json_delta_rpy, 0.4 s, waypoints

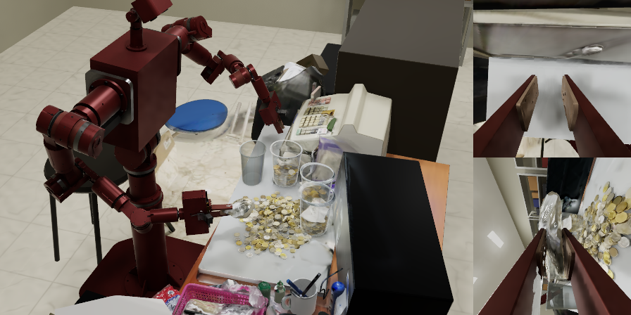R 386 -182 133, 91 42 5, 7 -4 -100, 13. L 371 473 57, 42 9 -90, 10 -99 -5, 24. Camera 880 -1475 1280, -28 78 -56, 94 34 0

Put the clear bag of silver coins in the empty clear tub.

{"right": {"position": {"x": 14.5, "y": 180.1, "z": 126.4}, "rotation": {"roll": -14.2, "pitch": -19.6, "yaw": 30.6}, "grip": 0.00}, "left": {"position": {"x": 0.2, "y": 0.0, "z": 0.1}, "rotation": {"roll": 0.0, "pitch": 0.0, "yaw": -0.1}, "grip": 0.33}}
